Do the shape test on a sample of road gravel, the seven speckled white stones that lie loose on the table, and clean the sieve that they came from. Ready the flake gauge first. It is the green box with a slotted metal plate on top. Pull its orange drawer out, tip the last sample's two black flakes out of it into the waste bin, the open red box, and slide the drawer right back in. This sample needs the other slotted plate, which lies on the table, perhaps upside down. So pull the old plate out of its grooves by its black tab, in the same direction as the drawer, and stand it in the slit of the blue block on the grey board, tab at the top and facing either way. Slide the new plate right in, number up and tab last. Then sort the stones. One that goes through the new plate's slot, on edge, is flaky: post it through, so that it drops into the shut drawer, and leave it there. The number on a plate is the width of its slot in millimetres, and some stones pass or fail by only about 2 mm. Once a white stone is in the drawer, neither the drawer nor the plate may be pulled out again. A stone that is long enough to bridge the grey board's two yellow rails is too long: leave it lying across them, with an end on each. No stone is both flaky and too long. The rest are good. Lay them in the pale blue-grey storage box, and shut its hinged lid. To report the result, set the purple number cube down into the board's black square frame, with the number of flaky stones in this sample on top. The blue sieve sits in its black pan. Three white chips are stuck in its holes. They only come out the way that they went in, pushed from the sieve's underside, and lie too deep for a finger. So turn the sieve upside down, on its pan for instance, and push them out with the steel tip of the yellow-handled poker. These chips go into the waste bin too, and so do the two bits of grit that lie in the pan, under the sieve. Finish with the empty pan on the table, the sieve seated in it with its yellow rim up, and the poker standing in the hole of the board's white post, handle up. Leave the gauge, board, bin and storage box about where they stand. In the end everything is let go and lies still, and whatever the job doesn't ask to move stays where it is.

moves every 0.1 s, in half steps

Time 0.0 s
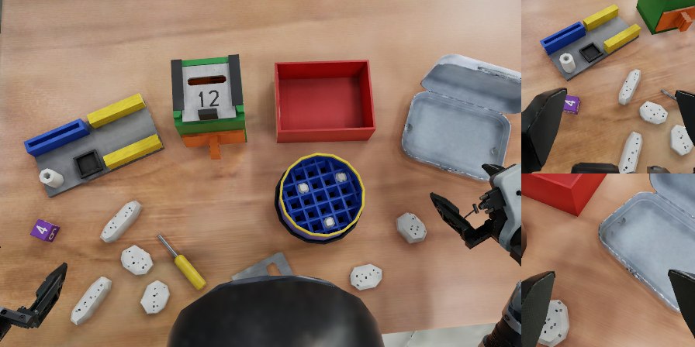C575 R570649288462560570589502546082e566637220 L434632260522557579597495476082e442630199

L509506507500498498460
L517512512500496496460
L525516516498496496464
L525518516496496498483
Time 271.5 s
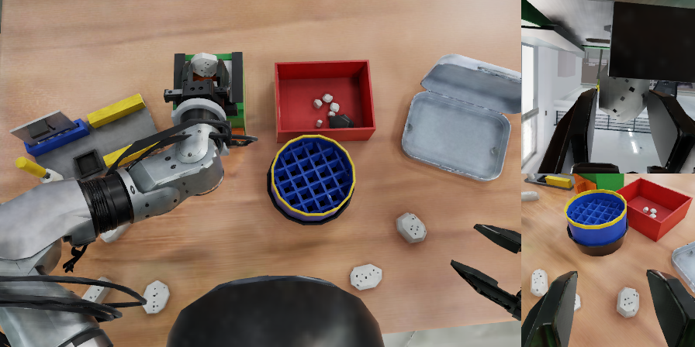C575 R562632264427540556564509576049e580604195 L482637326497539592400506494035e445603261

L500506498
L500504500
hold
hold
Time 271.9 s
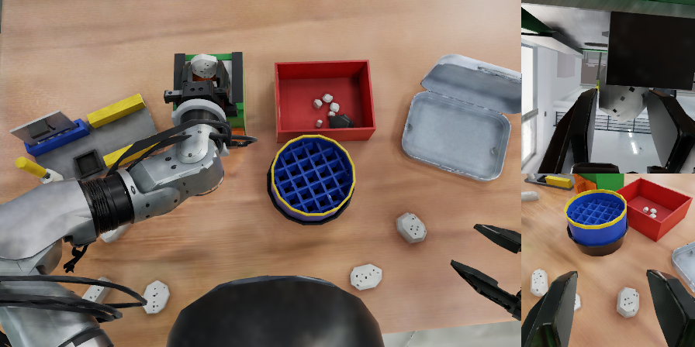C575 R562632264427540556564509576049e580604195 L481637326497540592400506494035e445603261

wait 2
L500502500
L500506500
L498506500
L500504500
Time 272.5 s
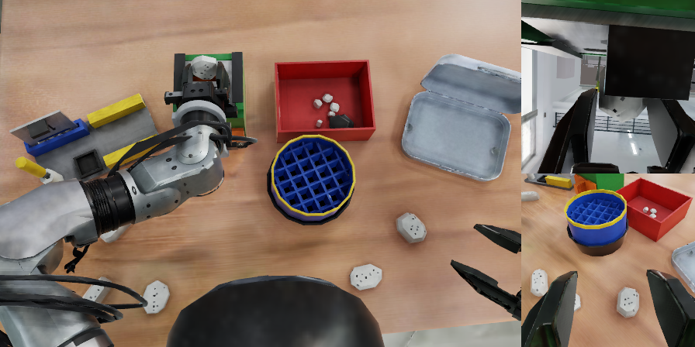C575 R562632264427540556564509576049e580604195 L481638326496540591400506493035e445604261

L500504500
L500506500
L500506500
L502506502
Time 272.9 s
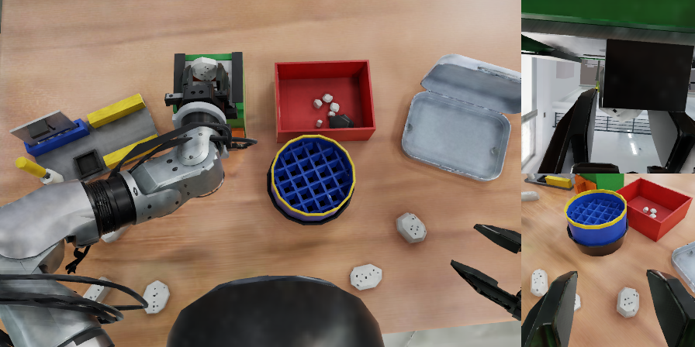C575 R562632264427540556564509576049e580604195 L481639326496540591400506493035e446604261

L502506502
L500506502
L500508502
L500504502
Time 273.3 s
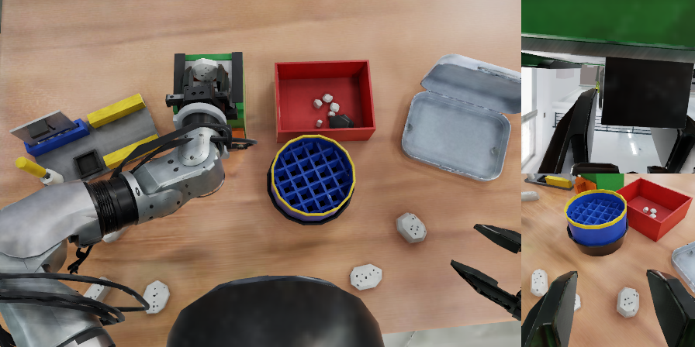C575 R562632264427540556564509576049e580604195 L481640326496540591400506493035e446605261

L502504502
L500504504
L500508504
L500508504
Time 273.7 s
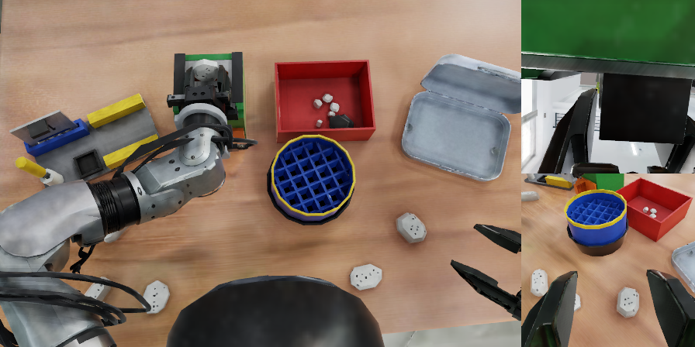C575 R562632264427540556564509576049e580604195 L481642327496540591400506493035e446606261

L500506502
hold
hold
L498498502
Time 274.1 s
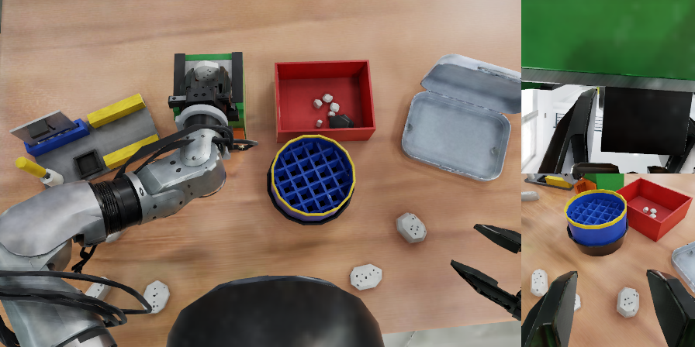C575 R562632264427540556564509576049e580604195 L482642327497540591400506494035e447606261

L498498502
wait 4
L498498502502500500514
L498500502502500500512
L497486494500500500510
L500478480
